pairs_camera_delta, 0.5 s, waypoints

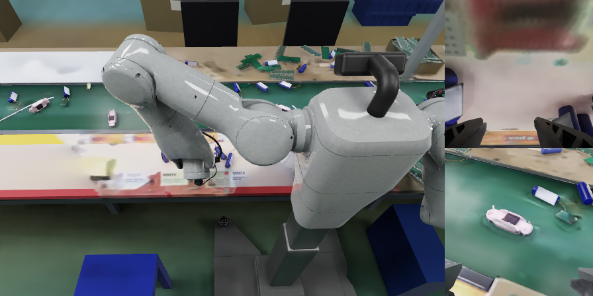R 697 -143 1068, -30 -24 92, 93 -30 22, 79. L -88 45 1034, -7 4 100, -100 4 -7, 33. Camera 886, 0 -63 -78

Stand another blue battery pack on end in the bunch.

L: position x=+18 y=+0 z=-4 rotation rx=-6.0 ry=+8.9 rz=+8.4 grip=+1
